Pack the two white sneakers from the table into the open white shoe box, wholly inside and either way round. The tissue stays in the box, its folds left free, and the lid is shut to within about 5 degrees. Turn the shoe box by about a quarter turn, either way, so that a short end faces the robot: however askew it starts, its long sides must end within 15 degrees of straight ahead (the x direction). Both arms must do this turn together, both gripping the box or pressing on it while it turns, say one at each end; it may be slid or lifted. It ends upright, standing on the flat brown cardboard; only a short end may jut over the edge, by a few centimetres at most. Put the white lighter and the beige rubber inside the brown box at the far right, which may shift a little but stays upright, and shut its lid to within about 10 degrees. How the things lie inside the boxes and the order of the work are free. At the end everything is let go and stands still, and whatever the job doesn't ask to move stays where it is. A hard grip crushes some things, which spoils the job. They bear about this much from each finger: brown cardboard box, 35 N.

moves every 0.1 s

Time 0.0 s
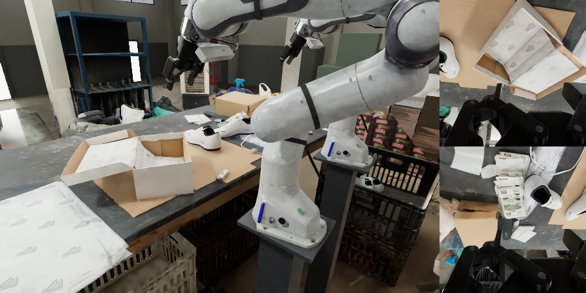C524 R582539603463588530436499423089e688495497 L467544460466590528440503420088e591495379

R498508512500501501492 L507505512499502499500
R497517524499501501492 L514509525498504498500
R496519527499501502493 L516510529498505497500
R496525535499501501490 L521513537499506496500
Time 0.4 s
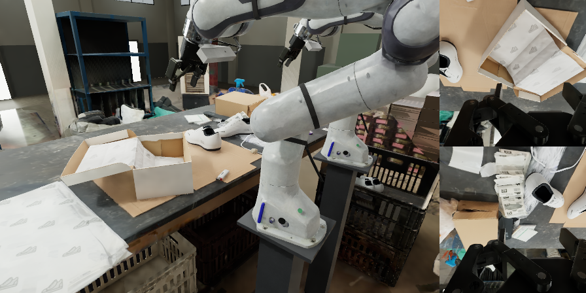C524 R581542607461587529435497424081e687493500 L469546465469591527437501423088e589494379

R495526539499502501490 L523514542499506496500
R494528542499502501490 L525514545500506496500
R494530544499502501490 L525515548500506496493
R494530545499501501490 L525515549500506496493
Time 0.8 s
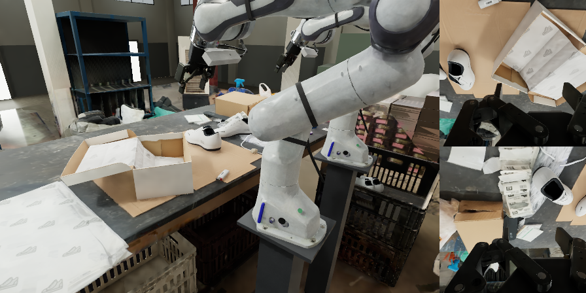C524 R580549617460587529434494425071e682486506 L475550474473593527432501427088e584491379

R492529545499501501490 L525515548499506495493
R490527545498501502489 L525515549499506495500
R487525545498501502490 L524513549499506495500
R486524545497501503490 L524511550499506495500
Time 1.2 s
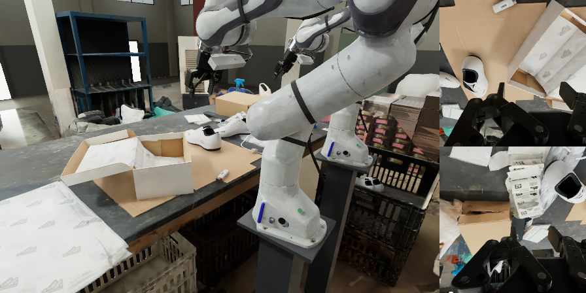C524 R580560630459587529432492427051e674478519 L483556487479594526426502433081e577485382

R486524546498501503490 L524511550499506495495
R486525547498501502490 L524511551499506495495
R486525547498501502490 L524511551499505495495
R486525547498502502489 L524511552499505495500
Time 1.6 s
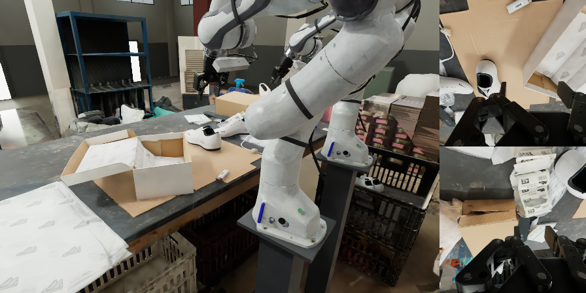C524 R578567639457586527432489428042e668474531 L489560498484595525422503437076e570480387

R487525548499502502490 L524511552499505495500
R488525548499502502490 L525511551499506495500
R488526549499502502490 L525512551499506494494
R488525549500502501490 L525512552499506494494
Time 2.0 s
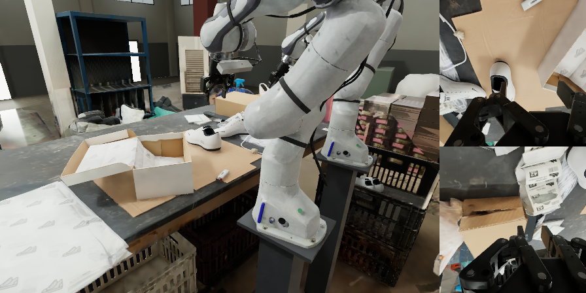C524 R575576652454585525431483430027e656471545 L496565512490597523417505444073e561474396

R489525550501502501490 L525512552499505494495
R489524551501502500489 L526513552499505494500
R490524552501502499490 L526513552499506494500
R490523552501502498490 L526513552499506495500
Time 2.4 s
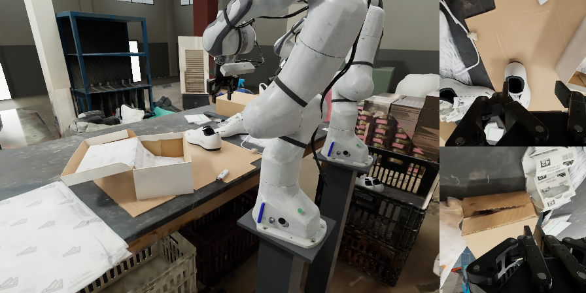C524 R573584663449583524431477432012e638472554 L503570524495598521414507450070e554470407

R490522553502502496490 L526513552499506495495
R490526551501502496491 L526513552499506494495
R492530548500501497491 L527513552499505494495
R495526538 L526513552499505494500
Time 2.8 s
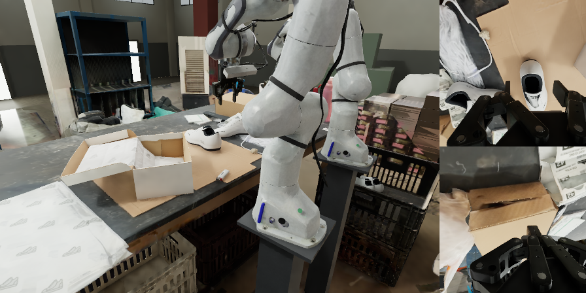C524 R571591675452584526429480433002e612478557 L509574536500598519411509456065e548469419

R497518529 L527513552499505494500
R496509522 L527513552499505494500
R494501514 L527513552498506494495
R494497510 L528513552498506494495
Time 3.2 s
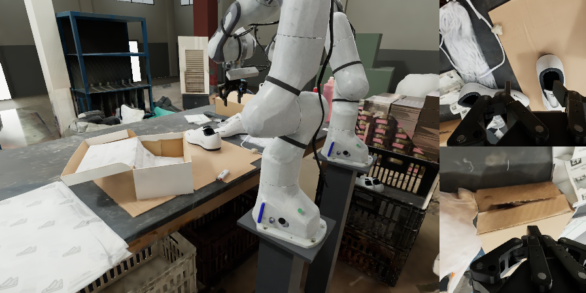C524 R571595680454585525428481433002e605483562 L516579549505598517408511462063e543471432

R494496507 L527513550498506494495
R495497506 L527513549497506494500
R495497505 L527513548497506494500
R496498505 L526512548497506495500
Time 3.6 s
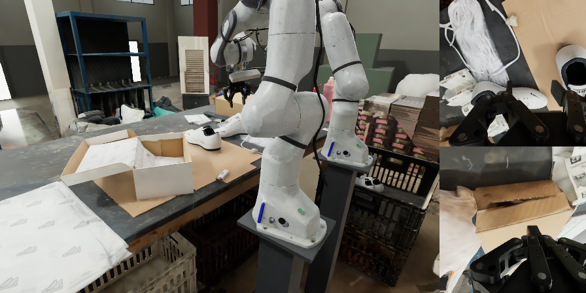C524 R570594681453585526428480433002e605483562 L523583562511598515407515468060e538474444

R497498505 L526512548497507495494
R499500504 L525513548496507495494
R499501502 L524513547496508496495
L523514548497508497500
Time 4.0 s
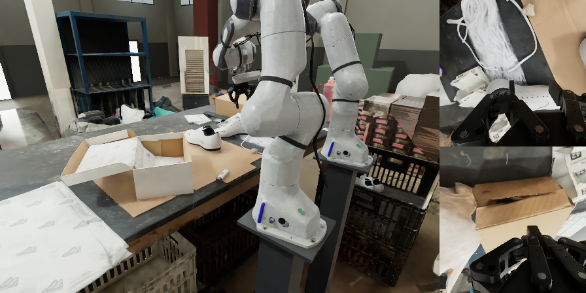C524 R570594682452584525429479433002e604483563 L531588574517598511406520473054e534480456

L522514548497509497500
L521514548497509497500
L521514548497509498495
L520514549497510498495
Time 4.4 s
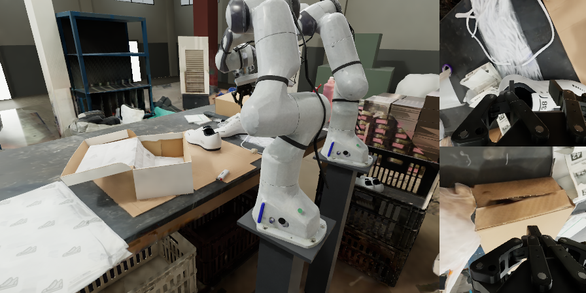C524 R569595682452584525429480433002e604484563 L538592586522597507405523478052e532488468

L520514547497509498495
L514510537498508499500
L511509534498507499500
L509507529499506499500
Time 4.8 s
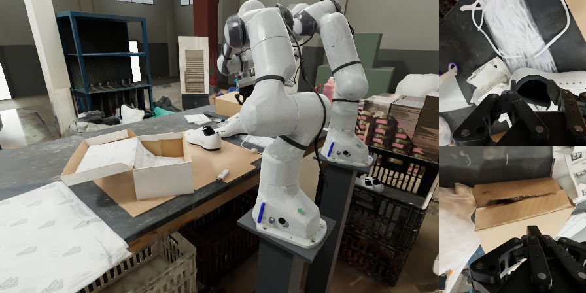C524 R569595682452584525429480433002e604484563 L543597596526597504405526483049e531498478

L508504527499506500500
L508504525499506500500
L507503522499506500500
L506503519499505500500
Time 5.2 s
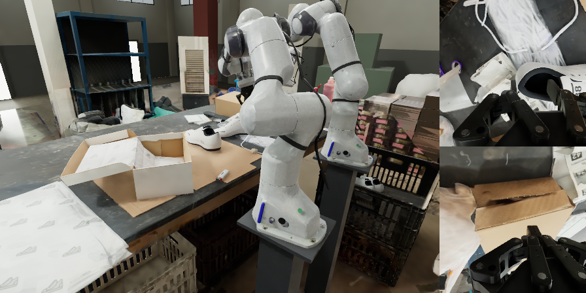C524 R569595682452584525429480433002e604484563 L545598601527596502405527486049e531505483

L504502516500504501500
L502501512500504501500
L502500511500504501500
L502500510500504501500
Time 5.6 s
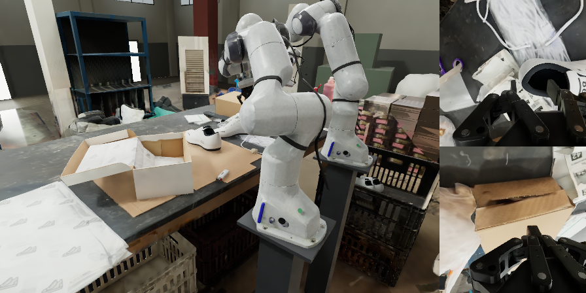C524 R570595682452584525429480433002e604484563 L547599605529596501405528487049e531509487

L503500511500504501500
L502500510500504502500
L501500508500503502500
L500500506500503502500
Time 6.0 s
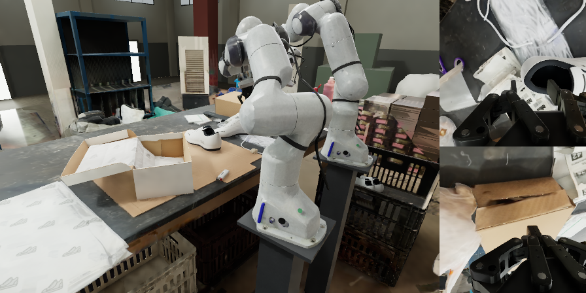C524 R570595682452584525429480433002e604484563 L548600606529596500405529488049e532512488

L499499504
L499498503
L499498503
L500498503
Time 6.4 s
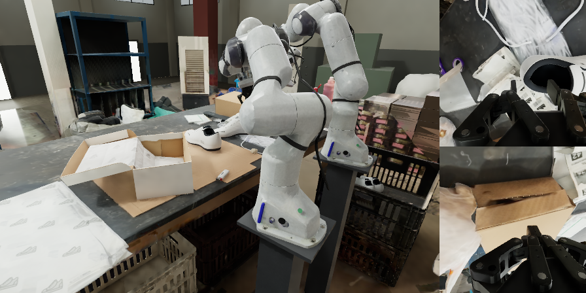C524 R570594682452584525429480433002e604484563 L548599607528596500404527490049e532513489

L500499502
hold
hold
hold
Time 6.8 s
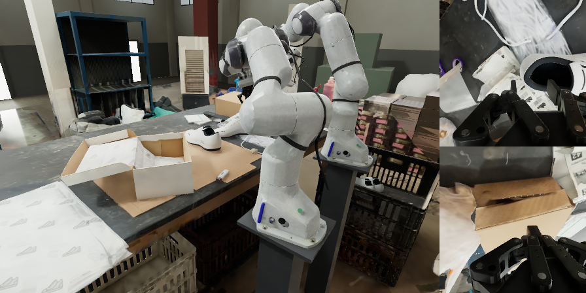C524 R569594682452584525429480433002e604484563 L548599607527596500404527491049e532514489

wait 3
L504513502499498500500
L507528505499497501500
L507528506499497501500
L509534508500496501500
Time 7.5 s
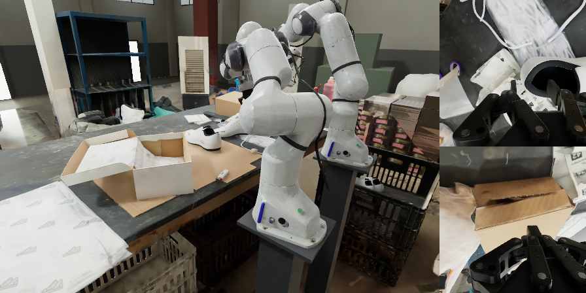C524 R569594682452584525429480433002e604484563 L549604607527596498404527491049e532516490

L509533509500495501500
L507531508501495502500
L505523507501495502500
L503519507501496502500
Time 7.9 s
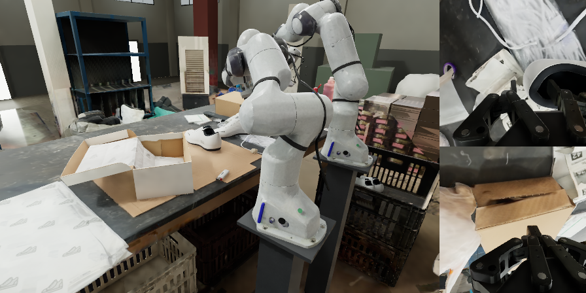C524 R570594682452584526429480433002e604484563 L552613608528596497404527490049e533521493

L502516506501496502500
L501514506501496502500
L501513506501496502500
L501512505501496502500
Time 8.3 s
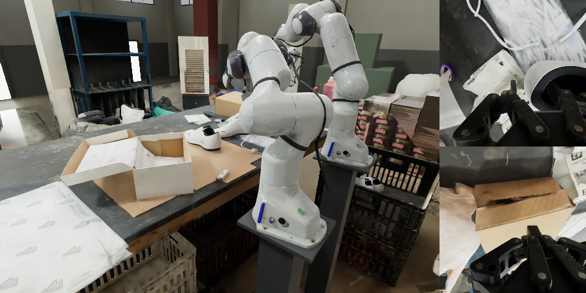C524 R570594682452584526429480433002e604484563 L553618608528596497404527490049e534523493

L501511506501496502500
L500511506501496502500
L500511506502496502500
L500510506502496502500
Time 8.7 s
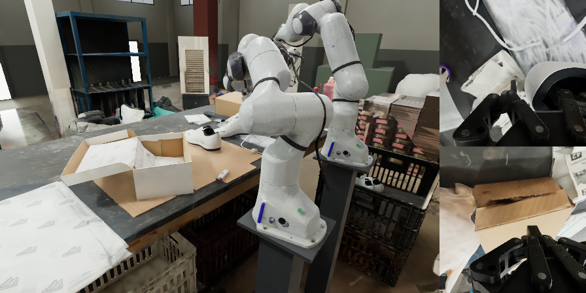C524 R570594682452584526429480433002e604484563 L554620608528596497404528490049e534524494

L499507505501496502500
L499505504501496502500
L498503504501496502500
L498502504501496502500
L498502504501496502500
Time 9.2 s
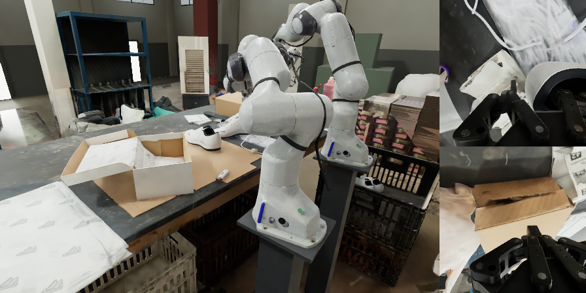C524 R570594681452584526429480433002e604484563 L554622608528596497404528490049e534525494

L498502504501496502500
L499501503501497502500
hold
hold
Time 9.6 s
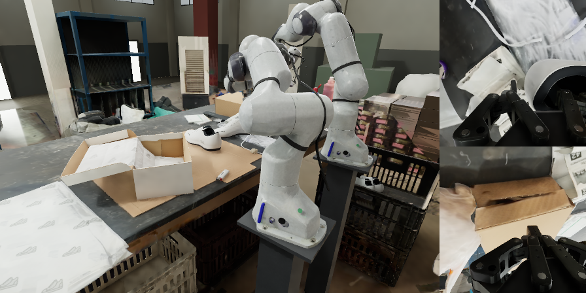C524 R570594681452584526429480433002e604484563 L554622609526596499404526488049e535525494

hold
L499500498
L499500498
L499500498
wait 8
L500498499
L499498499
L499498499
L500498499
hold
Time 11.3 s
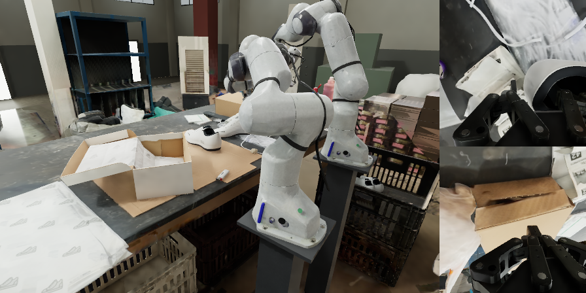C524 R570594681452584526429480433002e604484563 L553622609526597499404526487049e535525494

hold
hold
hold
hold
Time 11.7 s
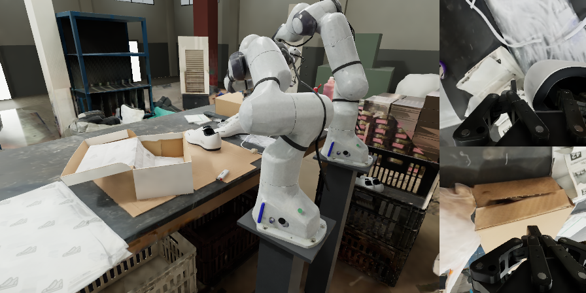C524 R570594681452584526429480433002e604484563 L553622609526597499404526487049e535525494

hold
hold
L500500500500500500460
L500500500500500500460
L500500500500500500460
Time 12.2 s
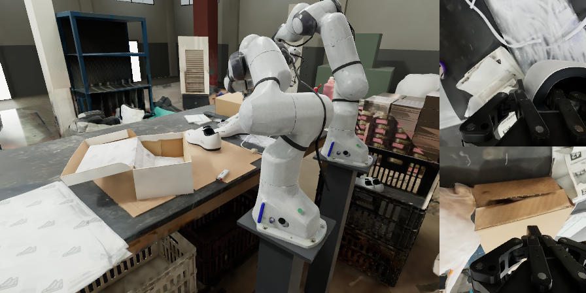C524 R570594681452584526429480433002e604484563 L554622609526597499404526487023e535524494

L500500500500500500470
L499501500500500500485
L499502500500499500486
L499502500500499500486
L499502500500500500487
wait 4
L499484500500493501490
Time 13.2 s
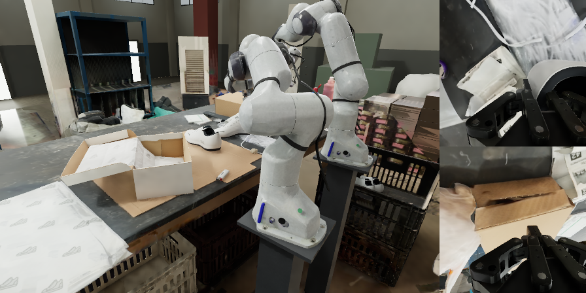C524 R570594681452584526429480433002e604484563 L554622609526597500404525487014e535524494

L499467500500486502490
L499448499500479504490
L501431499500476505490
L501423497500474505490
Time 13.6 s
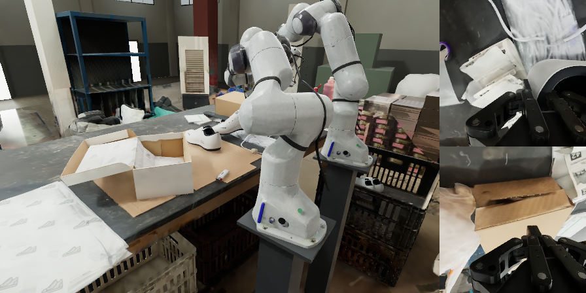C524 R570594681452584526429480433002e604484563 L552611610523597504408523468014e535517491

L501422495500474506490
L498433490500476505490
L494444486499478504490
L484458479499479503490
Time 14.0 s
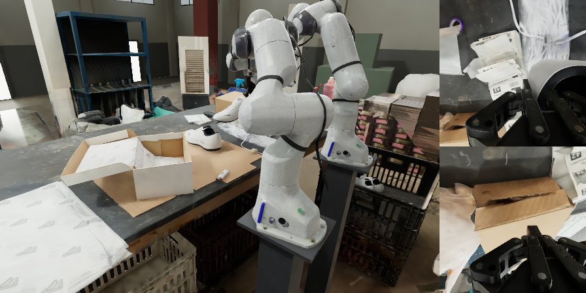C524 R570594681452584526429480433002e604484563 L550594610517598509416519449014e538506486

L476467474499480502490
L478475475500483501490
L476480474501485500490
L475484473501486498490
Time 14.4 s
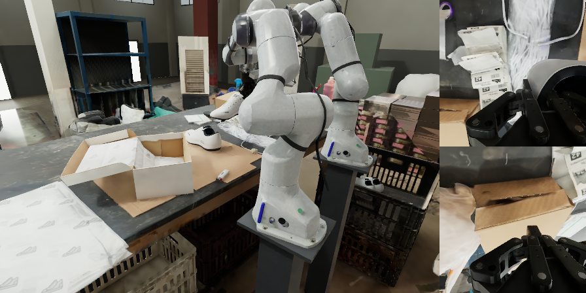C524 R570594681452584526429480433002e604484563 L539589602511599510426515434014e537497478

L474487472501487497490
L471487472501487497490
L471487472502487497490
L472486473502487497490
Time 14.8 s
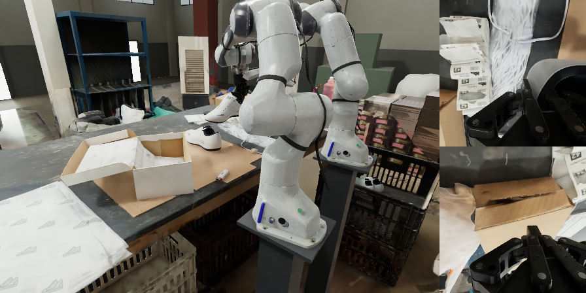C524 R570594681452584526429480433002e604484563 L528589593509599511435514425014e535490471

L473485473503487497490
L473485473503487497490
L473484475503487497490
L473484475503486497490
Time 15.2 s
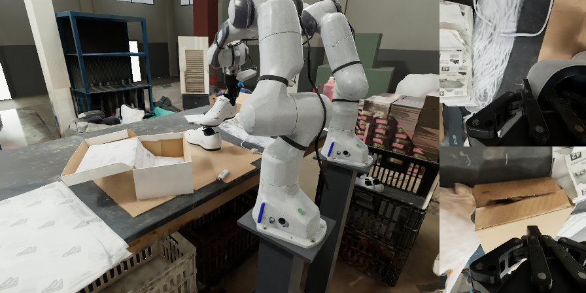C524 R570594681452584526429480433002e604484563 L516589583508599512444514418014e533485465

L472484476503486497490
L473484477503487497490
L472484478503487497490
L472484479503487498490
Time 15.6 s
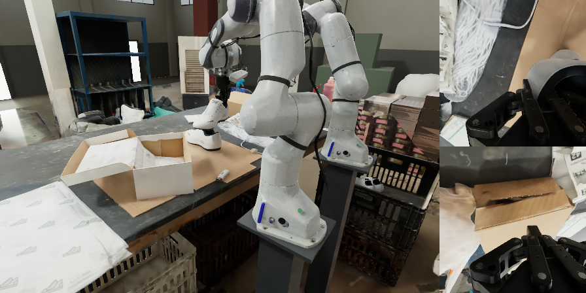C524 R570594681452584526429480433002e604484563 L506589575506599512453514413014e532482459

L472484480503487498490
L472484481504487498490
L471484481504486497490
L471483482504486497490
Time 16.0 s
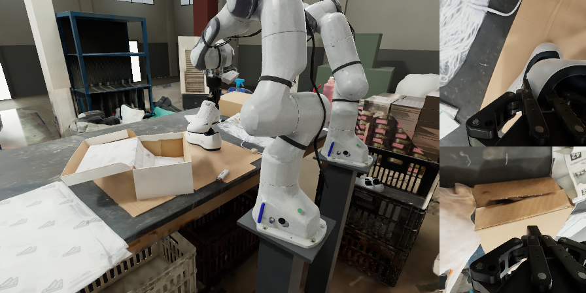C524 R570594681452584526429480433002e604484563 L493590565504599513466514407014e531479454

L470483481504486498490
L470483482504487498490
L471483483504487498490
L470483484504487498490
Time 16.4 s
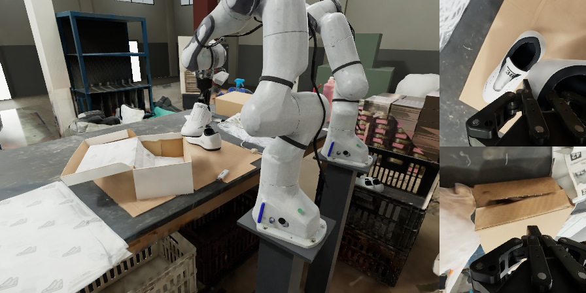C524 R570594681452584526429480433002e604484563 L482590555502599513478513403014e530477450

L469483484504487498490
L469483485504487498490
L469483485505487498490
L468483485505487498490
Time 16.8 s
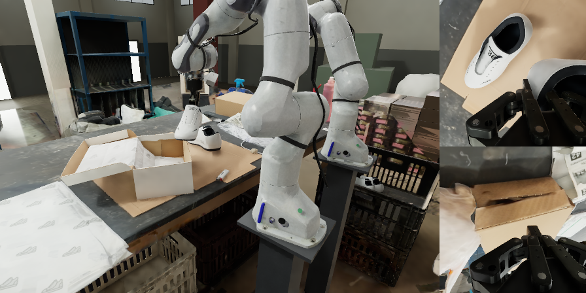C524 R570594681452584526429480433002e604484563 L470590546501599513490513401014e528476446

L469483486505487499490
L468484486505487499490
L467484487505487499490
L467484487505488499490
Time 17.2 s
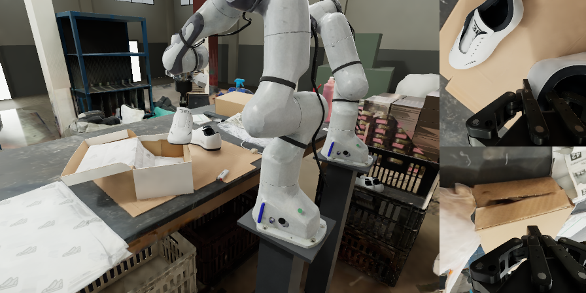C524 R570594681452584526429480433002e604484563 L459590537499599514501514401014e527476444

L466484487505488499490
L465485487506488499490
L465485488506489499490
L465485488506489499490
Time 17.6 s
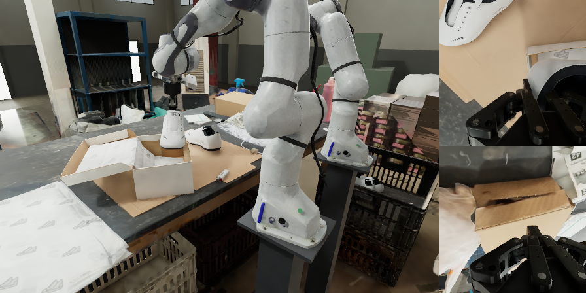C524 R570594681452584526429480433002e604484563 L448590528497599514513515402014e525476442

L464485488506489500490
L463486489506490500490
L464487490505490500490
L466487493505491500490
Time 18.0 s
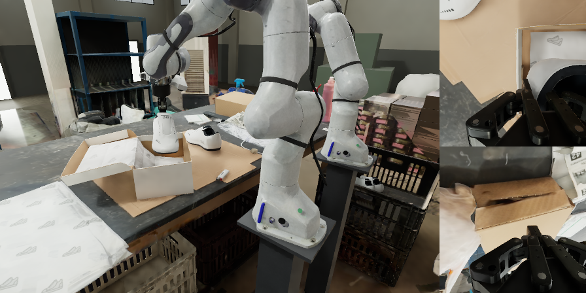C524 R570594681452584526429480433002e604484563 L439590521496599515522516404014e523476441

L470488498505492500490
L473489503505494500490
L477489507505495500490
L482490512505497500490
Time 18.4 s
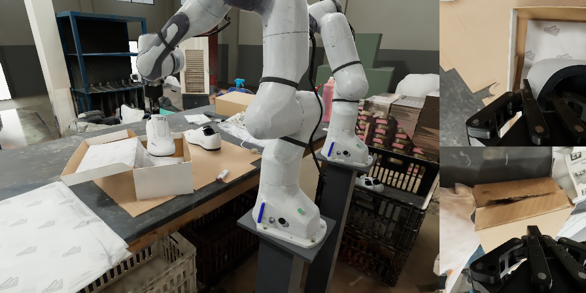C524 R570594681452584526429480433002e604484563 L432590514494599516530517406014e522476439

L483490514504498500490
L483490515504498501490
L482489515504498501490
L481489514504498501490
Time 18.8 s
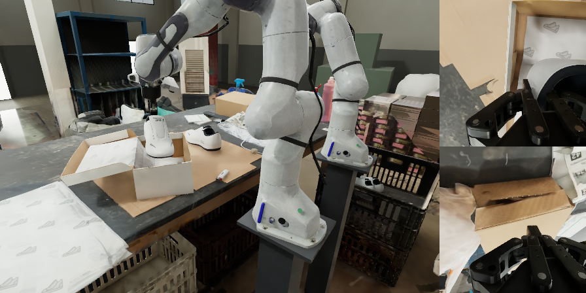C524 R570594681452584526429480433002e604484563 L430590512494599516532517407014e521476439

L481489514504498500490
L481489514504498500490
L482489516504498501490
L483488518504499501490
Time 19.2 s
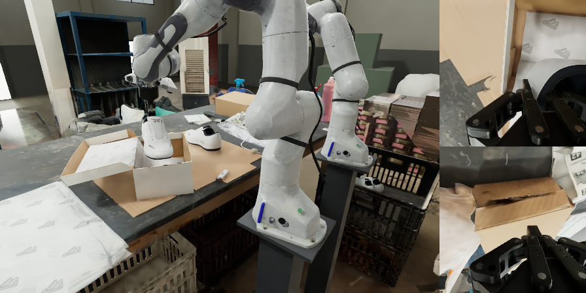C524 R570594681452584526429480433002e604484563 L428591510494598516534517408014e521476439

L485488520504500501490
L487488521504500500490
L487488521504500500490
L487488521504500501490
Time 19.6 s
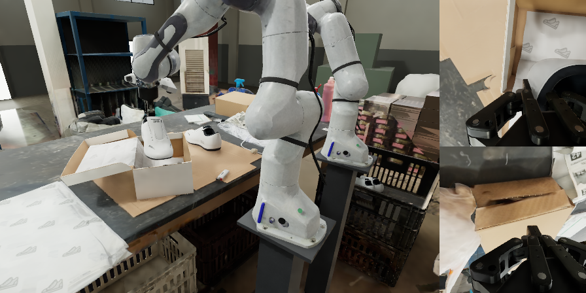C524 R570594681452584526429480433002e604484563 L428591510494598516534518408014e521476439

L487487521504501501490
L488488519503501501490
L490489516
L493491512
